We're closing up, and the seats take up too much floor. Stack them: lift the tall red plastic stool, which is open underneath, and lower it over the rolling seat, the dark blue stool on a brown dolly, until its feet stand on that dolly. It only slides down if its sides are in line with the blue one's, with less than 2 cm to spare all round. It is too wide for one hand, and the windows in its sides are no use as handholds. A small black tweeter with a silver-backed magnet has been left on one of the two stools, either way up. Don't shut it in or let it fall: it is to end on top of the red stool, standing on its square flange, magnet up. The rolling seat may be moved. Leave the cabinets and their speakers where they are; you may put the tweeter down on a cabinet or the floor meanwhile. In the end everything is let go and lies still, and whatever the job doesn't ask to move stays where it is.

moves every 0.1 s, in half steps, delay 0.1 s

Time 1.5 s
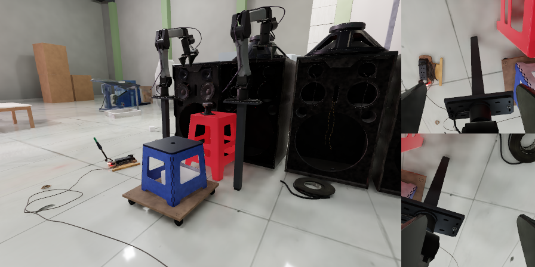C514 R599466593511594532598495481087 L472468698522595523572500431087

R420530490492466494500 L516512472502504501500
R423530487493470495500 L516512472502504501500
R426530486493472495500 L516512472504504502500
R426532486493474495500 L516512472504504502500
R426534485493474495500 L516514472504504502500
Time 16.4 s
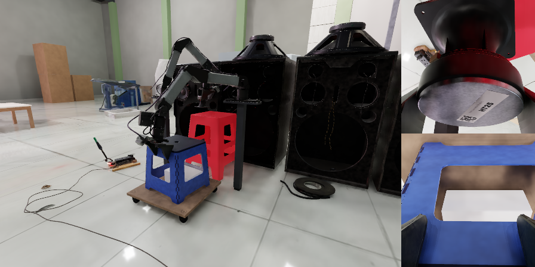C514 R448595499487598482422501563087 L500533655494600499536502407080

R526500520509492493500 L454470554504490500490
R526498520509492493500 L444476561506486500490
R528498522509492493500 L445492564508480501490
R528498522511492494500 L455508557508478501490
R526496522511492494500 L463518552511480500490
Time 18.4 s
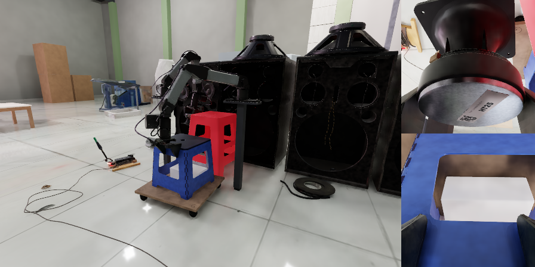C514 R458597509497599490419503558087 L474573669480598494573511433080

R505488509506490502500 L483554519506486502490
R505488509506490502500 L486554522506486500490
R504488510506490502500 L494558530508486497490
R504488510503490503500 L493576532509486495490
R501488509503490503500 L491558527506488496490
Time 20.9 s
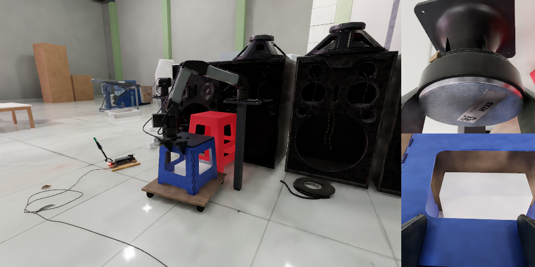C514 R465596519500600492416504554087 L441631690500600500597500477080

R493488506501496507500 L441510527498498499490
R491488505502496505500 L441512523496498500490
R491490505502496505500 L438522513493496501490
R493490506502496505500 L446534504490498502490
R493490506502496505500 L466554492490504502490
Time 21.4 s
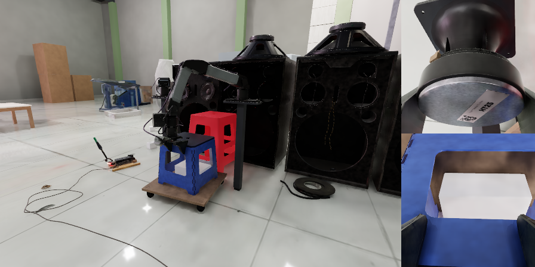C514 R466596519499600492416504554087 L432634697501600503599500484080

R493490506502496505500 L480564485488506502490
R493490506503496503500 L488546482490506502490
R493490506503496503500 L490540483490506502490
R493490506503496503500 L491534490493504501490
R493490506503496503500 L490538498495504502490
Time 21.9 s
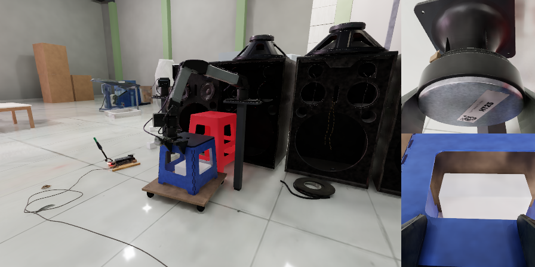C514 R466596519499600492416503554087 L429646695501600500599499484080

R493490506503496503500 L490532502495504502490
R493490506503496503500 L490524502495504502490
R493490506503496503500 L490518498495504502490
R493490506503496503500 L491514496495504502490
R493490506503496503500 L490508494493504501490
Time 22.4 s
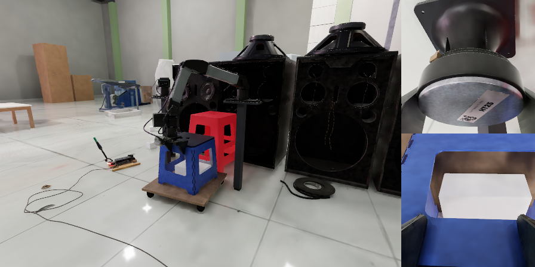C514 R466596519499600492416503554087 L429653696501600501599499483080

R493490506503496503500 L492508494493504501490
R493490506503496503500 L491510496493504501490
R493490506503496503500 L491510501495504502490
R493490506503496503500 L490508498495504502490
R493490506503496503500 L490504498495502502490
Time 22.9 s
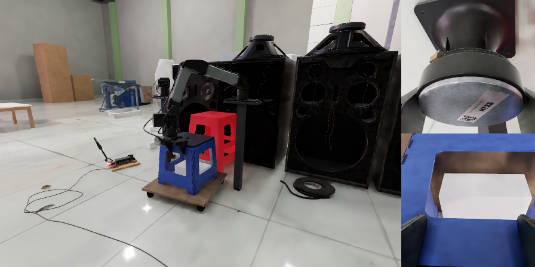C514 R466596519499600492416503554087 L429656696501600500599499483080

R493490506503496503500 L490500498495502502490
R493490506503496503500 L490498498495502502490
R493490506503496503500 L492498499495502502490
R493490506503496503500 L491498501495504502490
R493490506503496503500 L491496501495502502490
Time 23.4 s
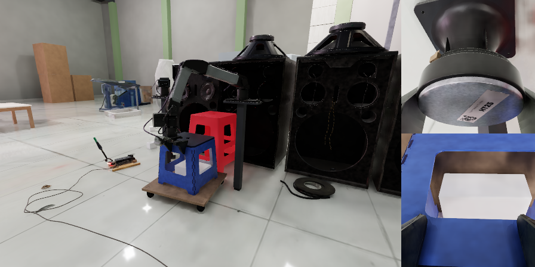C514 R466596519499600492416503554087 L429657695501600500599499483080

R493490506503496503500 L492496499
R493490506503496503500 L493496497
R493490506503496503500 L496496498
R493490506503496503500 L498498504
R493490506503496503500 L497498507
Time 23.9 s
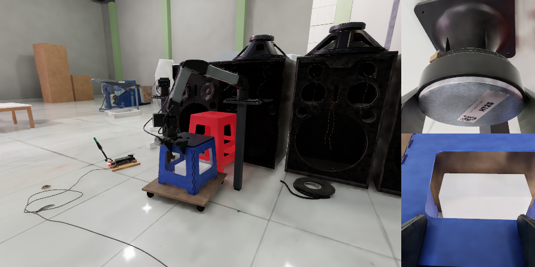C514 R466596519499600492416503554087 L428657694501600497598499482080

R493490506503496503500 L499498508
R493490506503496503500 L499498508
R493490506503496503500 L500498506
R493490506503496503500 L500498506
R490488498503496503500 L500502506
R484488491503496503500 L500504506
R480476485503496503500 L500508506
R474466478502496505500 L499510502
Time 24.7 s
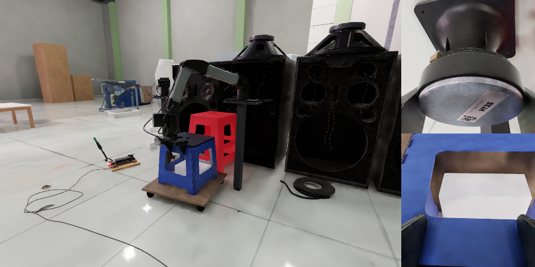C514 R466596519499600492416504554087 L428657695501600497598499482080

R475444477500496506500 L500510494
R473428476500496506500 L501508483
R473424476500496506500 L501508477
R476424475499496508500 L502508475496500500514
R476432475495496511500 L501508477496500500508
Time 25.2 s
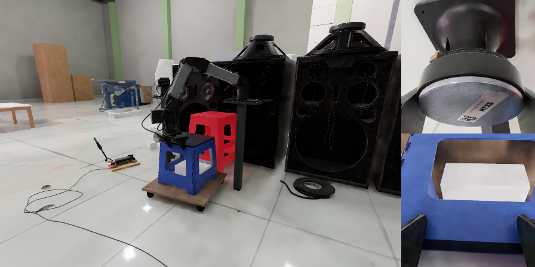C514 R465589520502600495416505554087 L428657698500600499598500482080

R477438473495496513500 L500508478496500498507
R477442473495496513500 L501508483
R475452472495496513500 L501508487
R475456472495496513500 L502506494
R473456471493496512500
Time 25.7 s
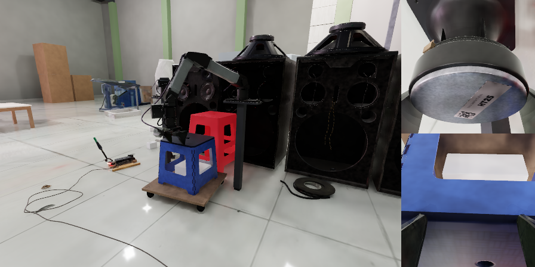C514 R466583521503600496416505554087 L428658695500600497598499482086

R469454470492496514500 L501500509
R466452468491496516500 L501500509
R464454468490496518500 L501500509
R464460466490496518500 L501500509
R463466465490496518500 L501500509
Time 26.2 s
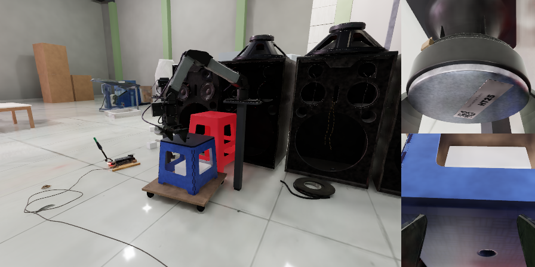C514 R468580522505600497416506555087 L427658694500600496598499482086

R463470465490496518500 L501500509
R463472463490496518500 L501500509
R463472463490496518500 L501500509
R462470462490496518500 L501500507
R463474465490496518500 L501500507
R467484471492496514500 L500500504
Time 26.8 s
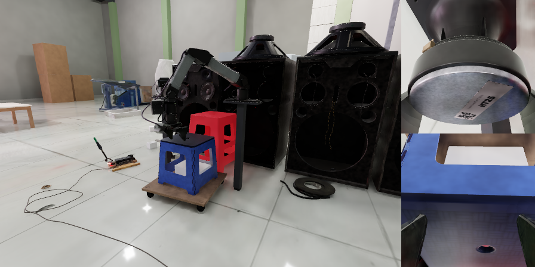C514 R466577522503600496416504555087 L427658695500600497598499482086

R480496476494496510500
R490504483496496505500
R494506489
R497504497
R499504497
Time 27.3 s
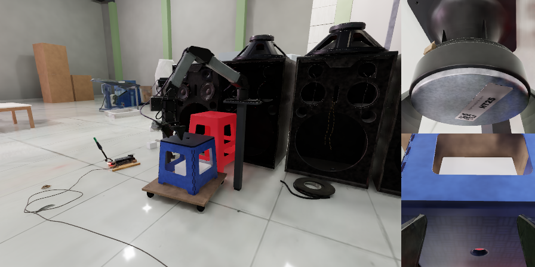C514 R463575519497600494415501553087 L427658695500600497598499482086

R501504498
R503504499
R503504499
R503504499
R500504500
R502504501
R499504502
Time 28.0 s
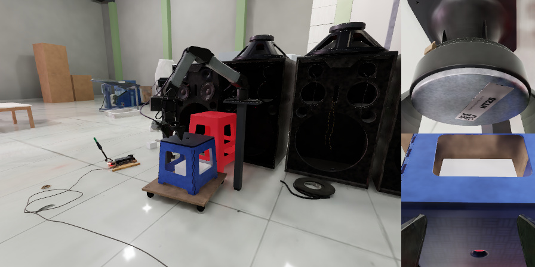C514 R463576518497600493415501553087 L427658695500600497598499482086

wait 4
R502504501
R504504502
R506506502
R506506502
R509502510499504497500 L500494500
R514498519497508497500 L500486500
R525490539494518493500 L500470500
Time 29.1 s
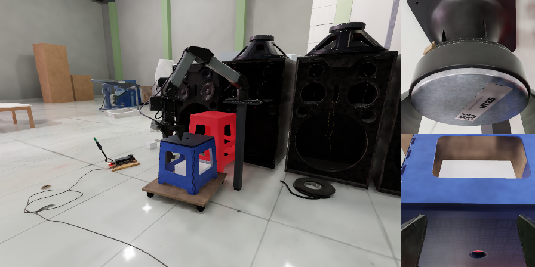C514 R462575518497600492415501553087 L427658695500600498598499482086

R537480563490528492500 L500454504
R539464577487536490500 L500440522
R526442574482542497500 L498434540510500502500
R506436548481536503500 L499444549512500503500
R511436541479538504500 L500442541510500502500
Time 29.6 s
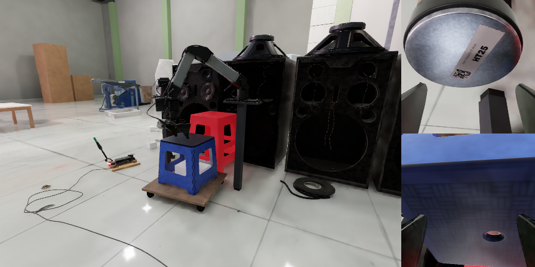C514 R471575532505599488426512566087 L428650691500600494598498482086

R524442542478540500500 L503438529506502500500
R527452533481534499500 L503446519
R526450541479538498500 L511442515501504498500
R528444542477542499500 L521436513498506495500
R536438548475546498500 L534424497491510490500
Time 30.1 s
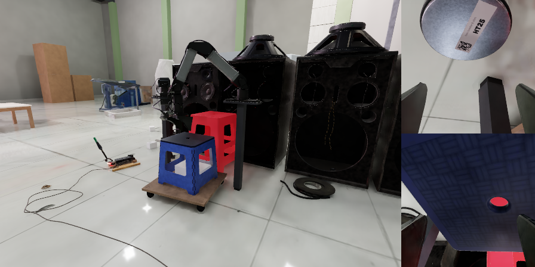C514 R477569542504597476442522578087 L428641692501600495598498482086

R535434551473550497500 L547418491486516486500
R532436548473550497500 L556418480480518481500
R534438544471550497500 L558416464474518480500
R529450523478536495500 L543436464476514484500
R536450524476536494500 L544434458474514485500
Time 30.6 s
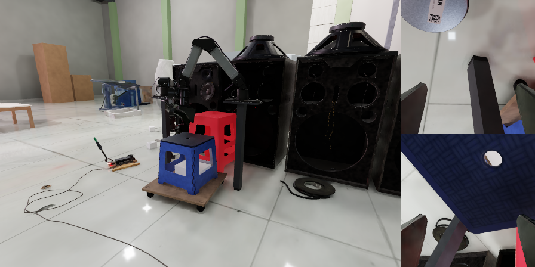C514 R482561556496593463468534588087 L435627692509599489596488475086

R545446527475538492500 L547428455472514484500
R558440537470544490500 L556416454467516480500
R560436553470550488500 L560412460465518479500
R564438548470548488500 L558414464466518477500
R570440540469546487500 L556416458465518479500
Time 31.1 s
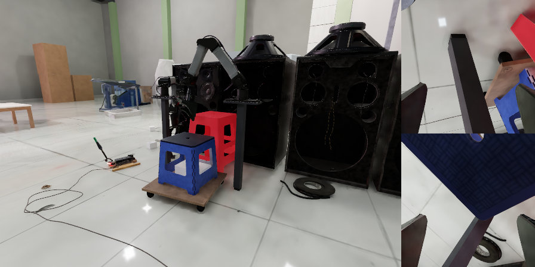C514 R488555568485587454492546589087 L444617688518595475591475468086

R560450516473532487500 L542432461470514483500
R563452515472532488500 L541432459469512485500
R568450518472532488500 L542430457470514483500
R561452510475528492500 L537434463473512487500
R568452518475530492500 L540428462474514485500
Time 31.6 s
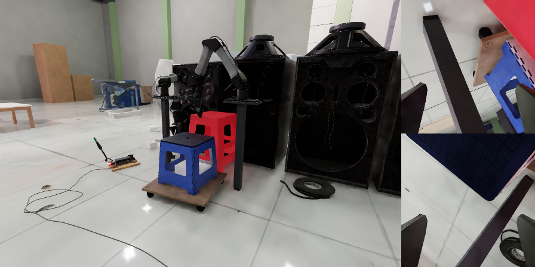C514 R497551578477582448516556581087 L451608682524589461585462465086

R572452515475532492500 L541424459472514484500
R566454504475526492500 L536430461473512487500
R573454507474530494500 L538424455473512487500
R578454504474532494500 L538416444469512485500
R565458495476526494500 L533422451473510487500
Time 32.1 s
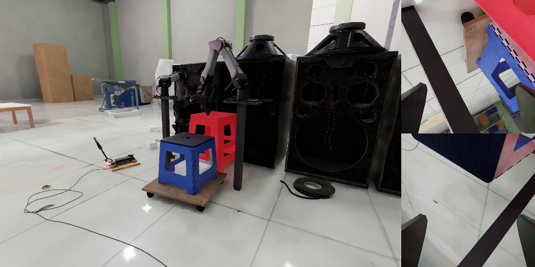C514 R508548588468578447535562570087 L457600679528583452579451463086

R573458496474530496500 L533416442471512486500
R576458495473534497500 L535410432469512485500
R561460484476526496500 L527418440472510488500
R565464484474532496500 L529414436472510488500
R565468479473532497500 L531408435472510488500
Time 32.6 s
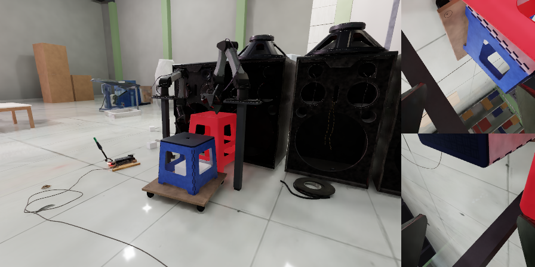C514 R521545595456575450550566555087 L463591672531575442571441462086

R553470472475526498500 L524418443475508492500
R556474476475532498500 L527414440473508491500
R555478473473536497500 L529410436473508491500
R542478468475528498500 L522420442476506494500
R542484472475534498500 L526414437477506493500
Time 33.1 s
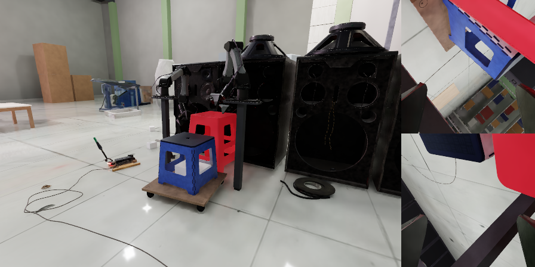C514 R531545599447573457561568541087 L468581665532569435565434462086

R538488472475538498500 L530410439480506492500
R526488468474530500500 L524422447481504494500
R527496477478538500500 L535418447485504494500
R523504486481544499500 L541418448488502493500
R523510497483552499500 L556414450493500491500
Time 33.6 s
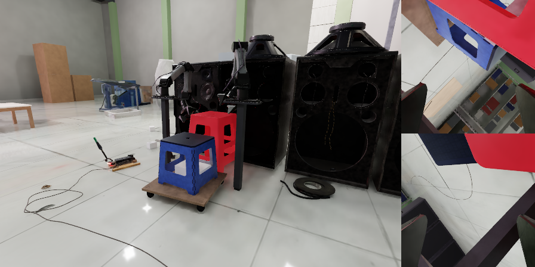C514 R540545600439572466568569524087 L473571657533564430557428461086

R522516509487558499500 L572420463501496487500
R515520521491558501500 L586436486509490484500
R509520525493558501500 L592444497514488482500
R507518535495558502500 L595450507515484480500
R507516540496560505500 L597454512515484480500
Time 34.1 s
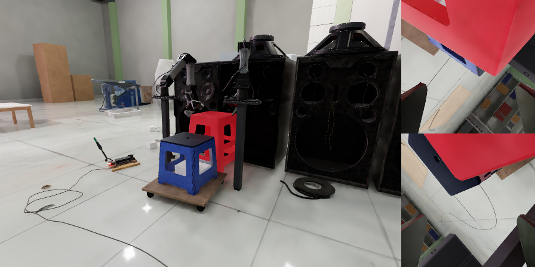C514 R546550606433573487574568501087 L485560653537566435549426454086

R507514546500560506500 L588464513512484481500
R507512551501560509500 L576474510509486484500
R503516549502552510500 L556492502505488489500
R500520548502546512500 L541504495501492492500
R493528532500534511500 L528512490498494495500
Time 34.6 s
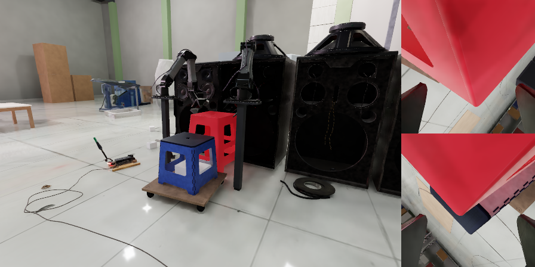C514 R550554617433573512570568480087 L498557656547568444545427449087

R489530517498524510500 L518520488
R486526507499518508500 L510524482493498501500
R487522501497512507500 L508522482493498501500
R486518498497510507500 L511514485
R485516494497506507500 L512512488
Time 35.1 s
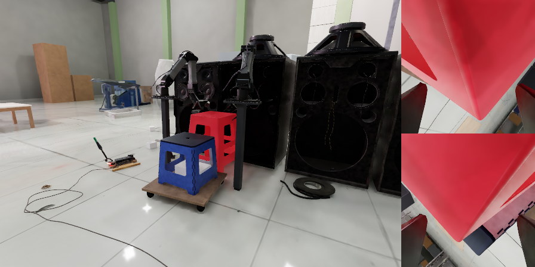C514 R550560621434572521567569473087 L500561656549568446545427449087

R486512496497506507500 L512512488
R487508495497504507500 L510510487
R486506496498504506500 L510508487
R486506498498504506500 L512508488
R487504499500504506500 L509506489
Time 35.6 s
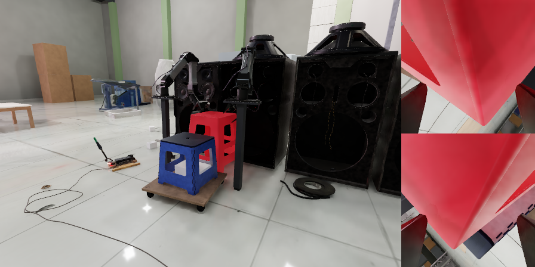C514 R549563621434572522566569472087 L501563656550568446545427449087

R486500496498502506500 L509504489
R488496497498502506500 L507502488
R488494497498502506500 L509500489
R488494497498504506500 L507500488
R488494497498504506500 L507500488
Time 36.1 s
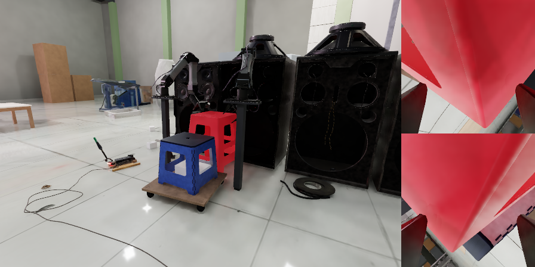C514 R549564621434572522566570472087 L501563656550568446545427449087

R491494496498502506500 L506500490
R492496492 L504498491
R495498491 L504498495
R495500491
R498500490
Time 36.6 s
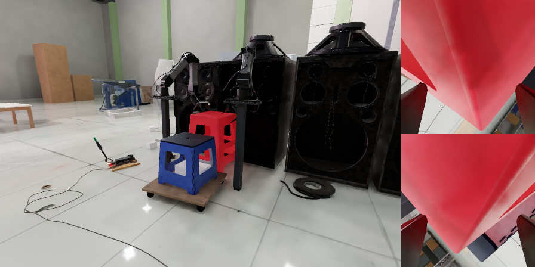C514 R548564622433570523564571471087 L502564655550567445545426451087

R499500493
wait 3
R496500500 L503500497
R492498503 L507498494
R489496506 L509496493
R490494509 L509494493
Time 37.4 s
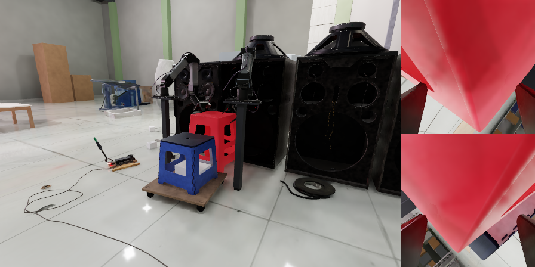C514 R547564621432570521564571470087 L502563654550567444545425451087

R493492512 L510492496
R494490515 L510490498
R495486517 L509486499
R497482518506502500500 L511482500
R498480525509502499500 L515480500502500494500
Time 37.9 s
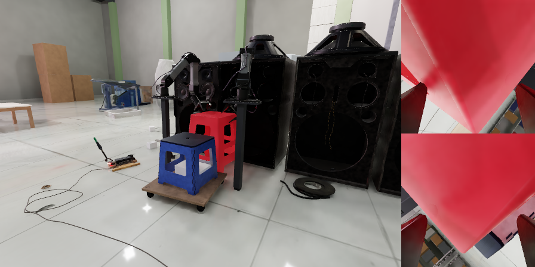C514 R545563621431570519563571468087 L503563652549567444546425452087

R500478530513502501500 L520476500501500492500
R501478533515500500500 L522476500502502490500
R504480532515500500500 L520476500501502492500
R505480530513500499500 L520476500501502492500
R505480530512500496500 L520476500501502492500
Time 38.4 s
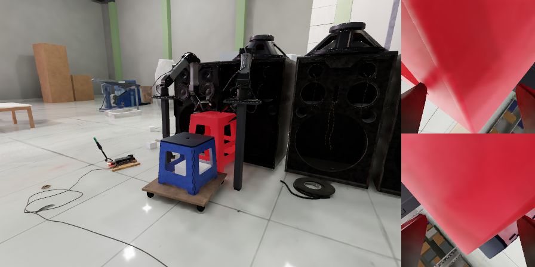C514 R544563621431569520562572468087 L503563652549567444547426452087

R505480530512500496500 L519476501501502492500
R506480528512500496500 L519476501501502492500
R506482528512500498500 L520476500501502492500
R504484526512500498500 L519476501502502490500
R502488520509500499500 L521476502502502490500
R502488520509500499500 L519476501501502492500
R501490518508500501500 L517476501501502492500
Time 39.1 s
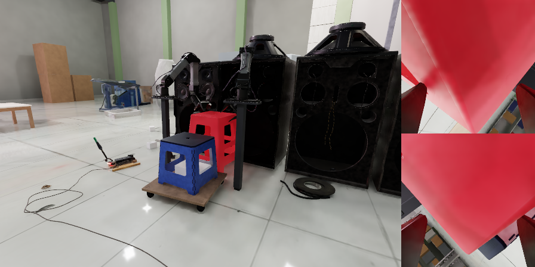C514 R544562622431570521563571469087 L503563652549567444547426452087

R499492517507500503500 L519476501501502492500
R498492514507500503500 L519478501501502492500
R498492514507500503500 L516478502501502492500
R498492514507500503500 L516478502499500491500
R496492514507500503500 L516478502499500491500
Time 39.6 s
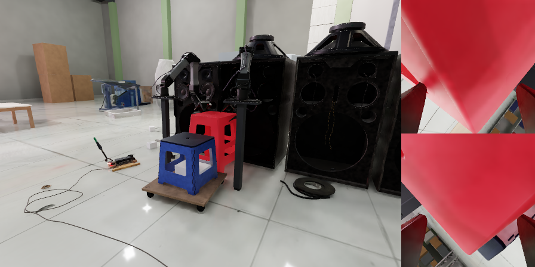C514 R545561623432570521564571469088 L504563652548568444547426451088

R497494512507500503500 L516478502499500491500
R497494512505500504500 L515480500499500491500
R497494512505500504500 L515480500498502490500
R495494511505500504500 L513482499498502490500
R496494509505500504500 L514482497498502490500
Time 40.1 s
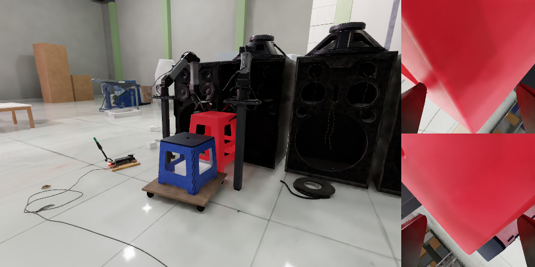C514 R545561623432571522564571470088 L504563653548568445547427450088

R496494509505500504500 L514482497498502490500
R496494509505500504500 L510488496497502492500
R496494509505500504500 L507492494496502494500
R496494509505500504500 L503498493495502496500
R496494509505500504500 L503498493495502496500
R496494509505500504500 L503498493495502496500
R496494509505500504500 L503498493495502496500
R496494509505500504500 L503498493495502496500
R496494509505500504500 L503498493495502496500
R496494509505500504500 L503498493495502496500
R496494509505500504500 L503498493495502496500
R496494509505500504500 L503498493495502496500
R496494509505500504500 L503498493495502496500
R496494509505500504500 L503498493495502496500
R496494509505500504500 L503498493495502496500
R493488517508498508500 L508492490492502492500
R489484521511498509500 L515486489491502490500
R487478527516498513500 L519480486489504485500
R482472534517498516500 L524476484488504482500
R480466533518496518500 L526468480484506480500
R477460534519496521500 L526462478483506478500
R474452530519496523500 L526452474479506478500
R473446528516496524500 L525442471477506477500
R472438525515496526500 L526434470475506477500
R468432519514496530500 L526426470475506477500
R465428516513496531500 L529420473476506475500
R462424508510496532500 L530416474477506473500
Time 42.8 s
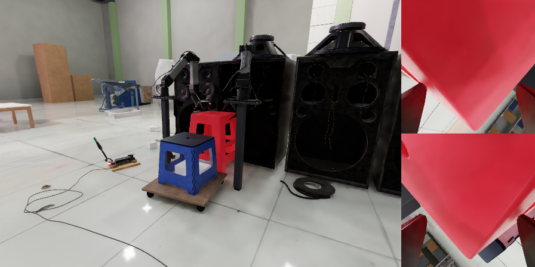C514 R545559625433571523565571471088 L503561652547568444548427451088

R461424505508496534500 L533414477477506471500
R459422500507496535500 L535412478478506469500
R458428498505496535500 L537416479478506469500
R457432495505496535500 L538420481479506467500
R456438497504494536500 L540426482479506467500
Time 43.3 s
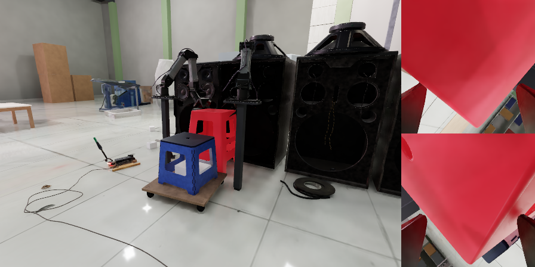C514 R546552627434570526565571474088 L502555651547568443549427452088

R458444498504494536500 L542430483480506466500
R458448498502494536500 L542434483480506466500
R458450498503494534500 L540438482482506466500
R457450499505494535500 L540438482479506467500
R459450500505494535500 L540440482481506468500
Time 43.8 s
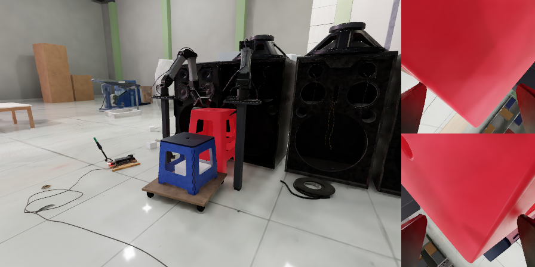C514 R546551626434570526565571473088 L502554651547568443549427452088

R458452502505494535500 L540440482481506468500
R458452502505494535500 L540440482481506468500
R458452502505494535500 L540442482481506468500
R458452502505494535500 L540442482481506468500
R460454498505494530500 L540438482478504469500
R460458496504492526500 L539434479476502470500
R460454496504490521500 L539426479472500473500
R462450497505488519500 L537420479471498475500
R462440502508486516500 L538410481471498477500
R463434506508484516500 L536402480471496477500
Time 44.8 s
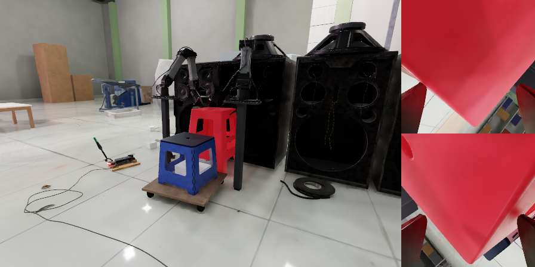C514 R546549626435571526566571475088 L503552651547568443550427454088

R461426510511482515500 L541398485471496475500
R462424514513482516500 L544396488471496475500
R461420516514482519500 L547394491472496473500
R459418515514482519500 L552390496473496471500
R458418513511484520500 L555386499476496468500
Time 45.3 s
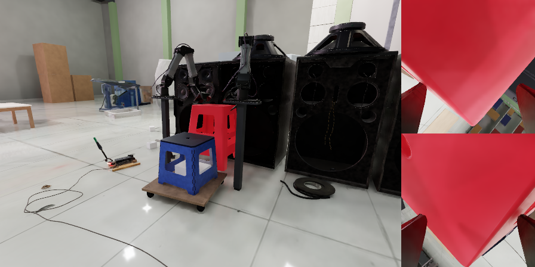C514 R547543627437573525571568480088 L503545651548567443554427458088

R456416508510484522500 L557382504477496467500
R453416504508486523500 L557382504480498466500
R449414503507486525500 L555380503480500466500
R448412500504488528500 L552380500480500464500
R445410501503490529500 L549380497482502464500
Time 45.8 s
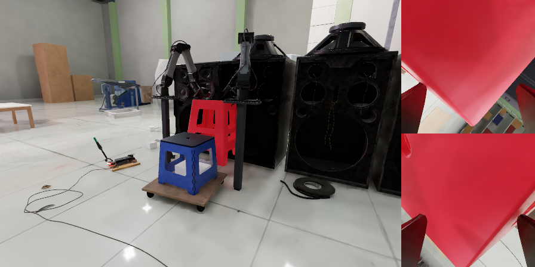C514 R547534627439575526574566485088 L503536651548567443556427462088

R445408501503490529500 L547380496482502464500
R444408500503492529500 L546382493482502466500
R444406500503492529500 L546382493482504466500
R444406500502492531500 L545382491483504467500
R445404503502492531500 L544382488484504465500
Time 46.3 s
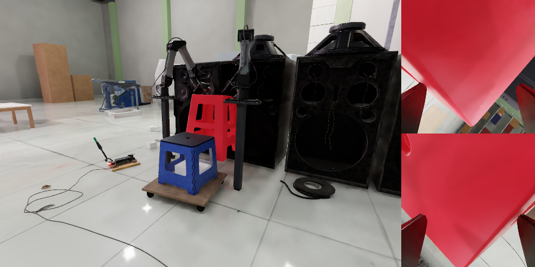C514 R546525626439575526574565486088 L503526650548566443556427462088

R445404503502492531500 L542382487484504465500
R445402503502492531500 L540384486485506468500
R444400500504494532500 L542384487485506468500
R444400500505494530500 L540384486485506468500
R444400500505492530500 L539386484488506467500
